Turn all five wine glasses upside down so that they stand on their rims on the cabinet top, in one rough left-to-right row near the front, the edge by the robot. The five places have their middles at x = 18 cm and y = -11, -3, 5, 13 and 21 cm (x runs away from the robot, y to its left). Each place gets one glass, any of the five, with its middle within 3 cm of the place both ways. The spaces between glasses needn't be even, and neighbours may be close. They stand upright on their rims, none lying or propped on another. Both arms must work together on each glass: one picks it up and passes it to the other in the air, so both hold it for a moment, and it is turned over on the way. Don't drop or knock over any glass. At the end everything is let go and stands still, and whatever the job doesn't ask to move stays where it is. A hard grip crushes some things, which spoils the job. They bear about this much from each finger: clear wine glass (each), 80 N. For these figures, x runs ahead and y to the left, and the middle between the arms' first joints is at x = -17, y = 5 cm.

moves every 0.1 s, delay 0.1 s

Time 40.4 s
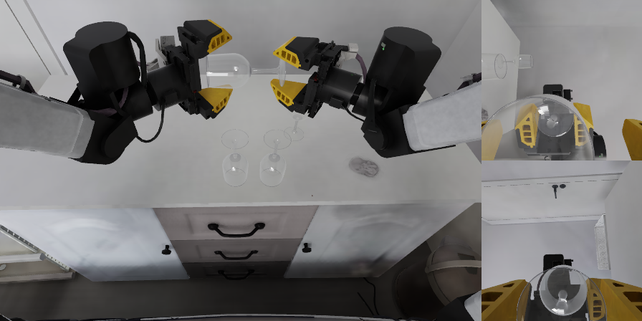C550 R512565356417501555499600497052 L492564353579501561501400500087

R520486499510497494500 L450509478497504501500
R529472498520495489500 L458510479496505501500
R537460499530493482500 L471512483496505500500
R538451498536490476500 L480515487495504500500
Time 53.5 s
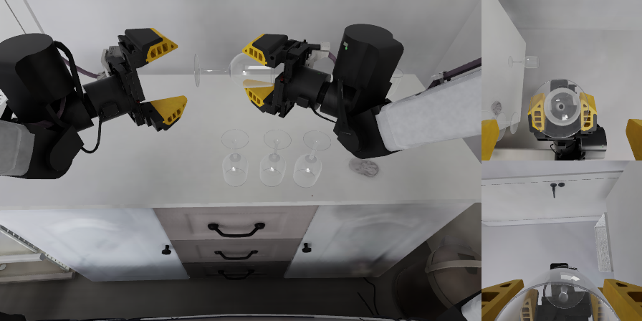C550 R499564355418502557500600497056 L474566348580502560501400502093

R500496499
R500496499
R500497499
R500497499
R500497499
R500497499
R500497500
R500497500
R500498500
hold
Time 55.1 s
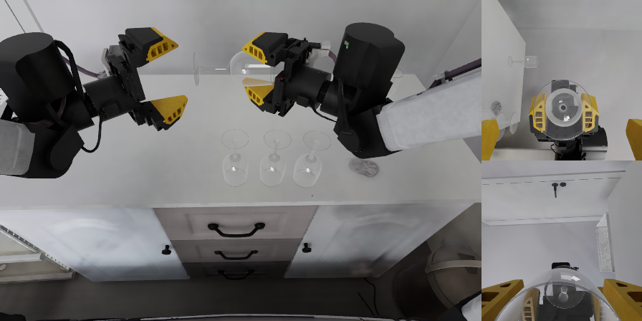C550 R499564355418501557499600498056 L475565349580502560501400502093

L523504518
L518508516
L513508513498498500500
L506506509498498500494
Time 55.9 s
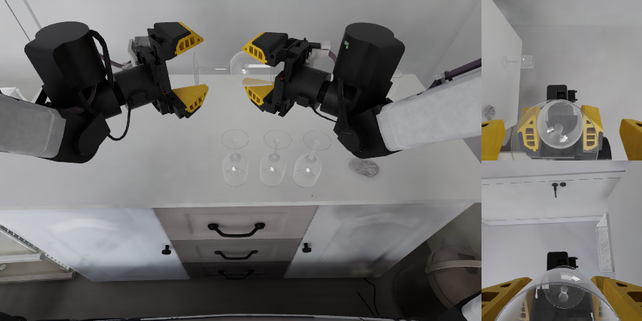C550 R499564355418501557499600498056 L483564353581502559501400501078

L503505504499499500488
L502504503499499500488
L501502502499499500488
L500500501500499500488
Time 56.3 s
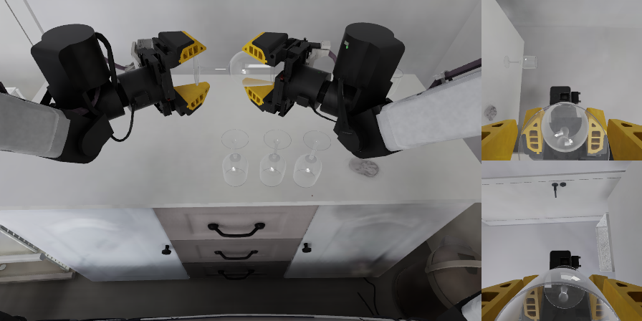C550 R499564355418501557499600498056 L483566354581502559501400502060

L500500501500500500488
L500500501500500500488
L500501500500500500490
L500501500500500500494
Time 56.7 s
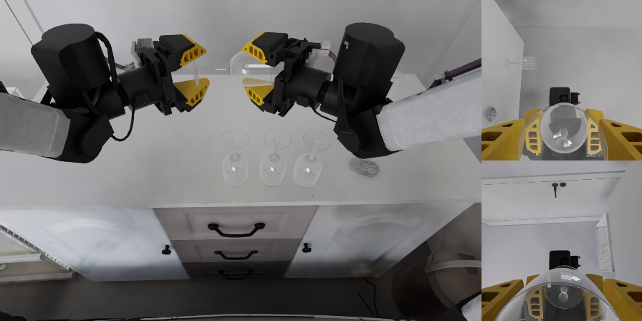C550 R499564355418501557499600498056 L483566354581502559501400502052

R502500499500500500532 L500501500500500500494
R504499499500500500532 L500501500499500500494
R516500494500499500517 L499500500500500500504
R527502489 L498498500
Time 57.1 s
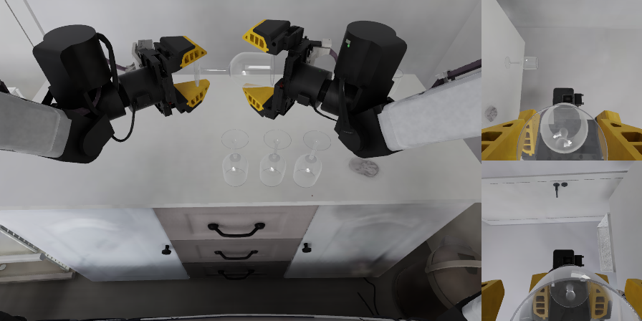C550 R500562355418500557499600499087 L484566354581503559501400503052

R544506482499498499500 L495498499
R554507478499497499500 L491498499
R557503482503496496500 L484489496508503505500
R555498487508495492500 L476480495516505511500
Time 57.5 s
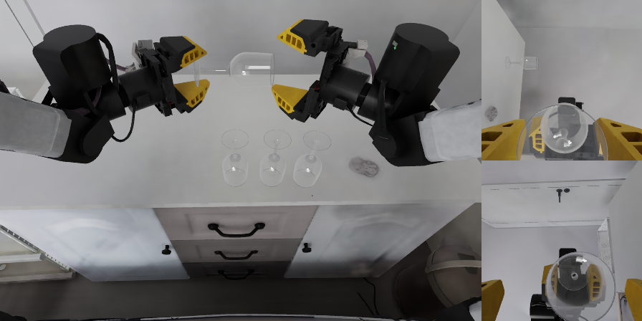C550 R515560351420499559499600500087 L483567354580503559502400503052

R552499496511496485494 L467472495526508520500
R550501502513497480494 L466461494535511526500
R549499515515498476493 L464463496539513534500
R550494525518498472500 L464471498541514540500
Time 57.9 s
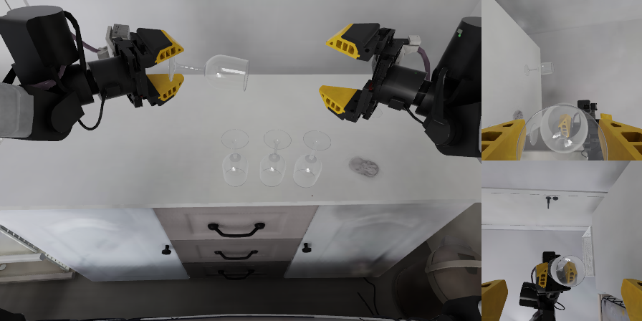C550 R535562352421509561512599501081 L471565357581514557521403493052

R550500531515499469500 L467486497537516542500
R551512536510500468500 L469496497534517543500
R550523537504501468500 L477507491527518542500
R551528538501503467500 L481517489522517542500
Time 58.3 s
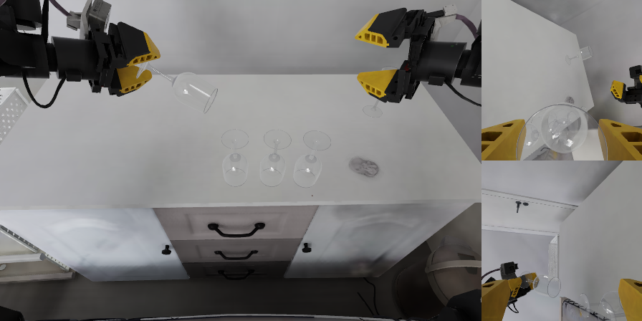C550 R550563360427529562538592502078 L460566355578539549555420475052

R550528539500504466500 L489529486517515541500
R551529539498504465500 L496536484512514540500
R550530539496505465500 L507537484511514539500
R550531539495505465500 L514535485512513538500
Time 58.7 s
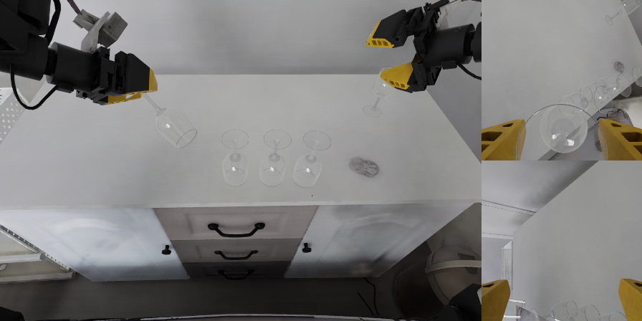C550 R563570371443554562565575495078 L458576349565564542576450458052

R549531539495505466500 L518536485512511535500
R547531538495505466500 L519540484510509533500
R544531536494505468500 L519536487509507527500
R539530534494504469500 L518534490508505523500
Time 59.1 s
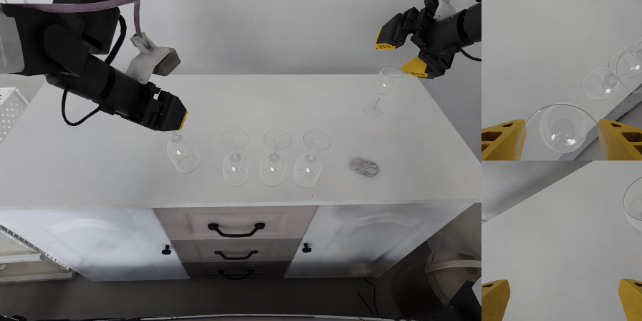C550 R577576383468571562586549488078 L468587345546579541580483442052

R534529531494503472500 L511533493505502515500
R531528528494503474500 L506536493501500510500
R527527524494503478500 L501532494499499506500
R524526522494503480500 L501526495498499503500
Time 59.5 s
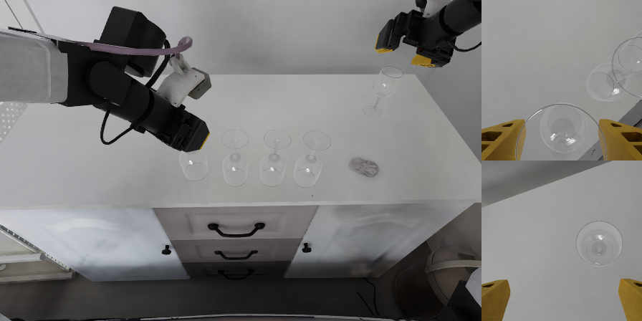C550 R587581393491579561596523485078 L475594344537581545578499437052

R520525519494503483500 L501519495
R517524518495502485500 L502517495498500501500
R512521511495502490500 L500514494
R508519506495501494500 L499512493
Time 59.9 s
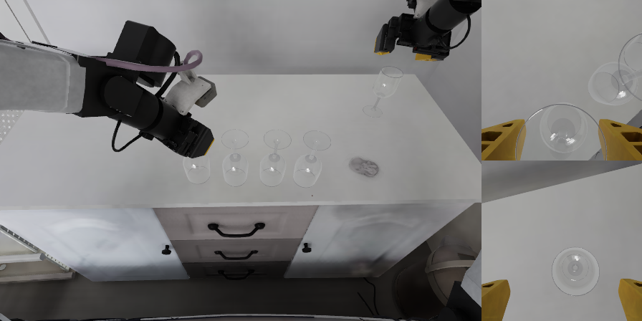C550 R591584399506580559598506483078 L476598345536581546578501437052

R505517502496501497500 L497511492
R504516503497500499500 L497510493
R502517502497500500500 L497510493
R502517502497500500500 L498509493
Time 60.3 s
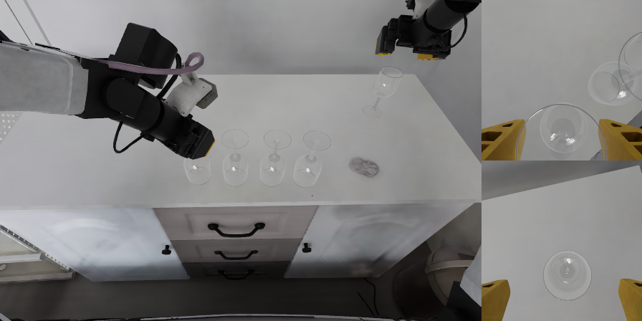C550 R593585400509581558598502482078 L476599344536582545578501437052

R501515502 L498507494
R501509502 L499505496
R501502501 L499505496
R500498501 L499505496
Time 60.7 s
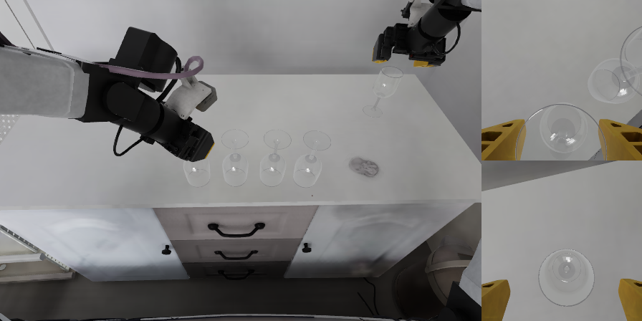C550 R593590400509583556598502482078 L476599344536582545578501437052

R500497501 L498504496
R501497501 L498504496
R500498500 L498504496
L498504496
L498504497
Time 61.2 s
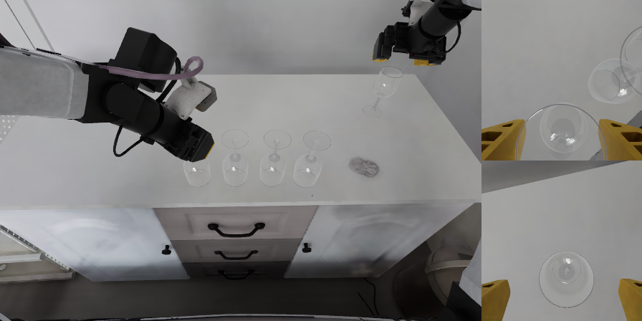C550 R593589400509582556598502482078 L476599344536581545578501437052

L499504497
L499504497
R501514499498500500500 L500500499500499500514
R501528499 L500496500500500500514
R501546500496500501500 L501487503502500499510
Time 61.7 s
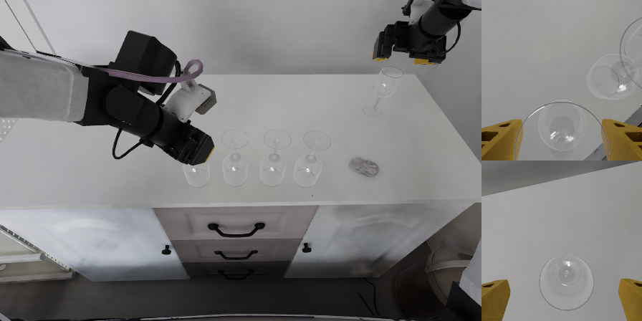C550 R593589402509581558598502482078 L475601342535583543578500437060

R501562497493500501500 L505473512506500497500
R502561498494500501500 L507456516508500496500
R501555498494500501500 L509440521511500495500
R501538497496500501500 L510430524512499492510
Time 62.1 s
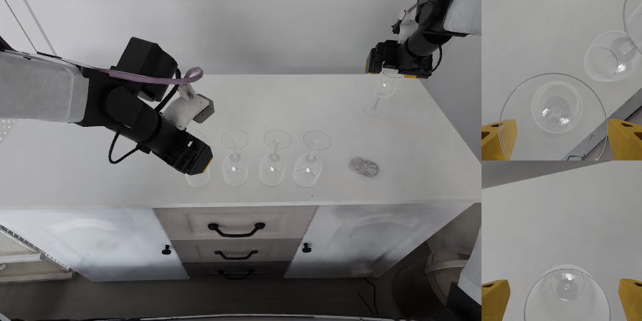C550 R594601404509581558598501482078 L474602339533586538578498437065

R502525498497500501500 L509431520510498491510
R501518496497500501500 L506439515507497489514
R501515495497500501500 L505445513505497486510
R501514495497500501500 L504447513503496483514
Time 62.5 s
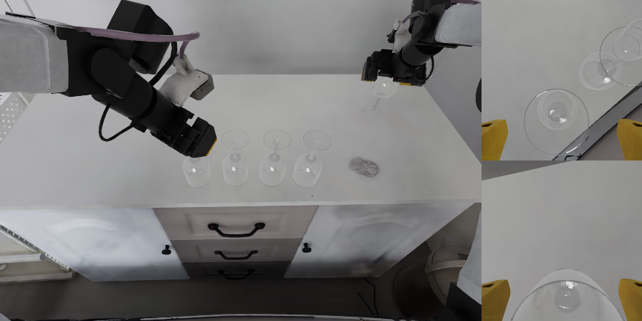C550 R594606405509581558598501482078 L475591340535585539579496439081

R501514495497500501500 L503448513502495481510
R501514494497500501494 L504449513502495479505
R501514494497500501494 L504450512502494477500
R500514494496500501488 L504452512501494475500
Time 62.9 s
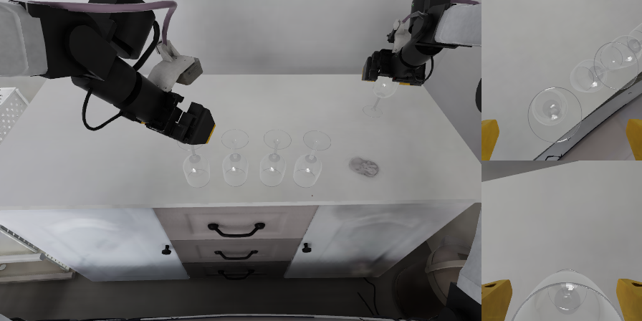C550 R594606405509581558598501482074 L473586340543583536582481446093

R500510496497500501488 L504453511501493474500
R500500499499500500488 L504455511500493473500
R501490501501500500488 L503458509499493473500
R501474505503500499488 L501464506497492472500
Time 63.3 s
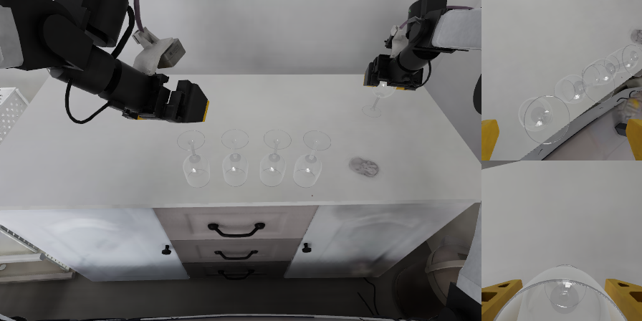C550 R594609404509582556598501482057 L473581342556574537581461456093

R502458509505500499488 L500468504496492472500
R491449502505500504494 L499469503495492472500
R480441498507500509494 L499468503495492472500
R464439486507500516494 L499469503495492472500
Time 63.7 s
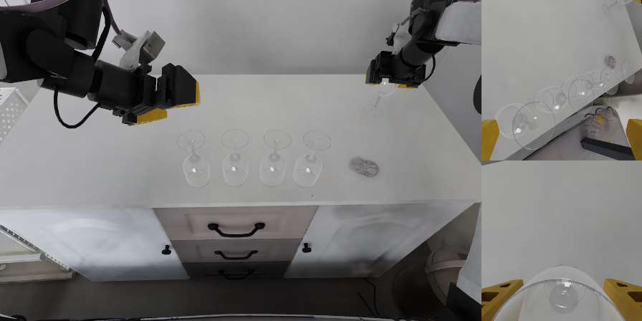C550 R593607402508585552598502482056 L472578343568562539573439469093

R450430482509500521504 L498470503494492472500
R434430475509499527500 L497471502493492472500
R425437472508499532500 L497472502493492472500
R420447467507499537500 L496473502492492473500
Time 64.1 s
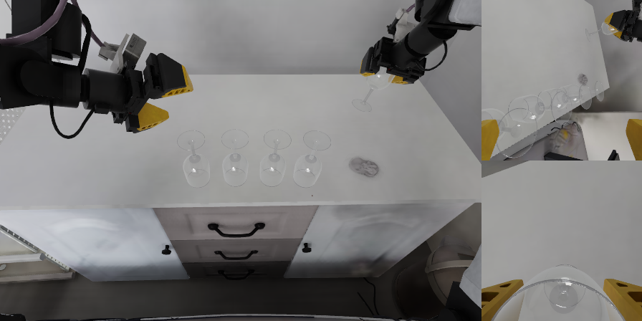C550 R580595394492584553596521482056 L471577345577546544558420482093

R418452466506499540500 L495474502491492474500
R416454462504499542500 L495474502492493475500
R415454461503499544500 L494475503492493476500
R414455459502499545500 L494476503493493477500
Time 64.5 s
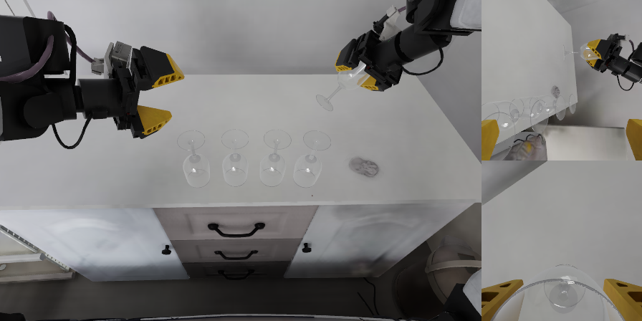C550 R556588383463573557583554484056 L470574346582530550538408494093

R416458458500499545500 L494479504493494478500
R417461457497499544500 L494482504493494481500
R419465457495498543500 L493486505493495483500
R426467460494498540500 L493487506495495485500
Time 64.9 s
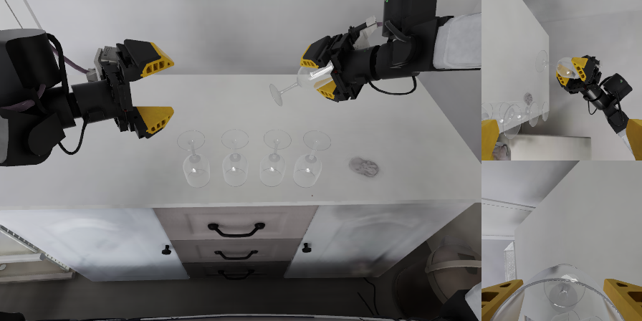C550 R530580373437548561555583491056 L469571346582515555518402500093

R433470463493499536500 L493487507497495487500
R441471468494499532500 L493487508498496489500
R446469472496499528500 L493486508500496491500
R455470478498500524500 L493486508502496494500
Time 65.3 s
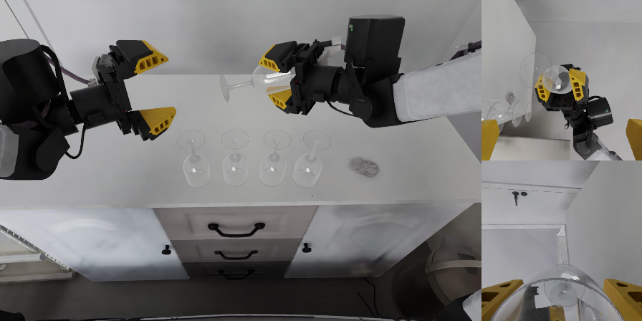C550 R507574362421522557523597494056 L469569345582507556505400505093

R462473482499501520500 L493485508503496497500
R474480487499501515500 L494486508504497498500
R482486491499501510500 L494486508506497499500
R492490497499502506500 L494486508506498500500
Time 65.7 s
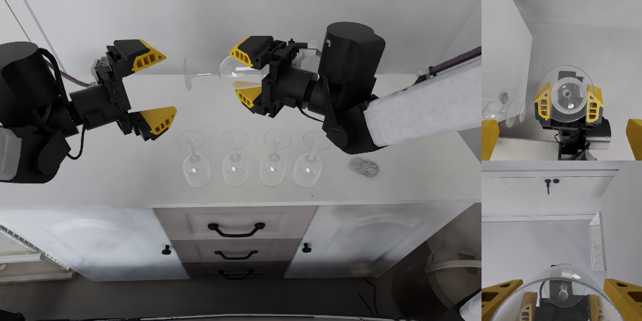C550 R494566355417504555504600498056 L469569346582505557501400508093

R496491499500502504500 L494488507505498500500
R499492500500502503500 L494488507505498500500
R499492500 L496488506505498500500
R498492499 L498489506505499500500
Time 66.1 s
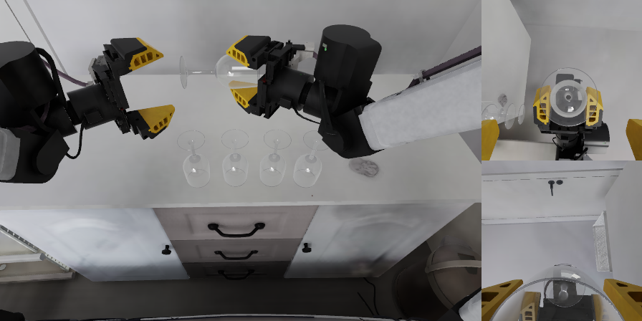C550 R493565355418503557502600497056 L468568346581504558500400507093

R498492499 L499490505504499500500
R498492499 L499492504503499500500
R499493499 L499494502
R500493499 L500496501
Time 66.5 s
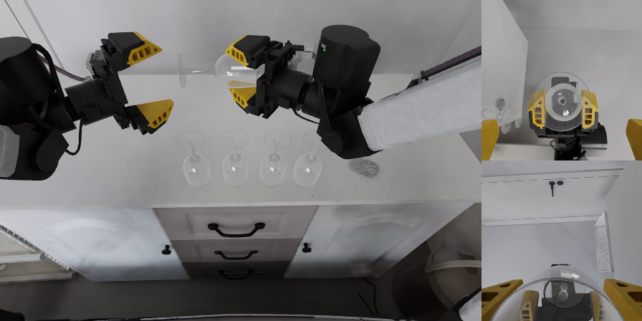C550 R492565355418502557501600497056 L467567347581503559500400504093

R500494499 L500497501
R500494499 L500498500
R500494499
R500495499
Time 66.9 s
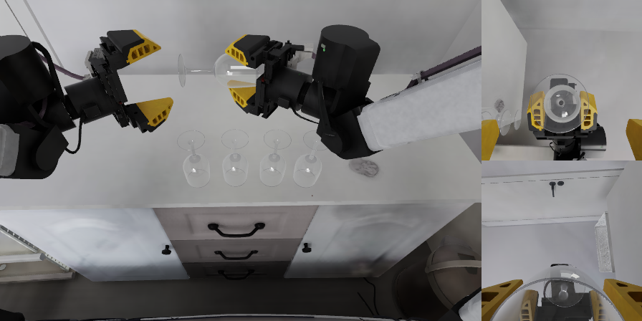C550 R492565355418502557500600497056 L467566348580502560500400503093

R500495499
R500495499
R500496500
R500497500
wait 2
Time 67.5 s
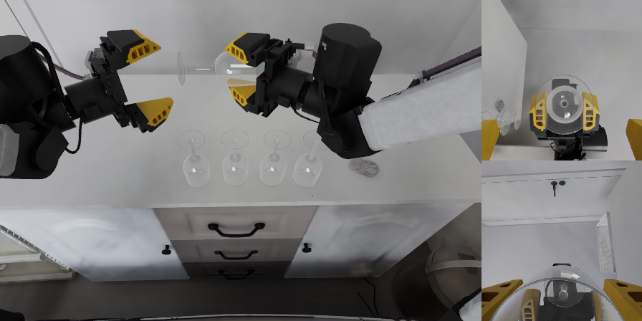C550 R492564355418501557500600497056 L467566348580502560500400503093

L507497506
L514495512501501500500
L521498517
L526507518
L523511514497501501500
